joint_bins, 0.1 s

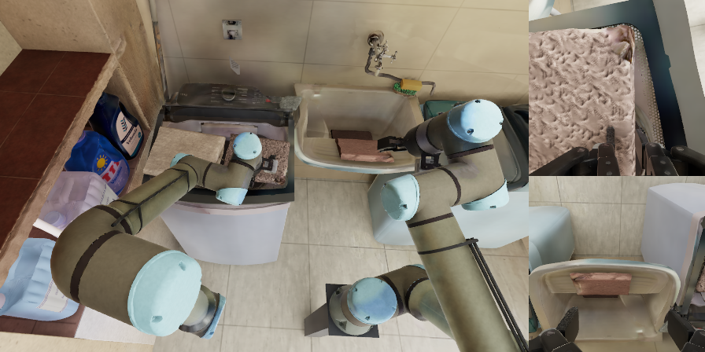R joints -71 -53 -113 -78 81 18, 367 -363 415, 46 1 -89, 1 100 1, 88. L joints -107 -88 -127 -38 94 261, 427 51 151, 30 -2 -95, -95 12 -30, 24. Camera -138 5 1059, 53 0 -85, 4 -100 2

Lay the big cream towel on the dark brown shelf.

128 128 128 128 128 128 255 128 128 128 128 128 128 77
